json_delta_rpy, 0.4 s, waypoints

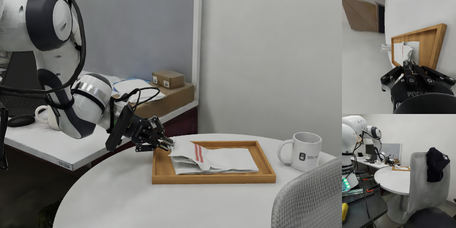R 671 323 69, 67 -58 -47, -39 27 -88, 9. Camera 49 -502 573, 57 74 -36, 80 -61 0

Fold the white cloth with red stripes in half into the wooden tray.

{"arm": {"position": {"x": -0.7, "y": -4.3, "z": -2.0}, "rotation": {"roll": 0.6, "pitch": -0.8, "yaw": -0.8}, "grip": 0.00}}
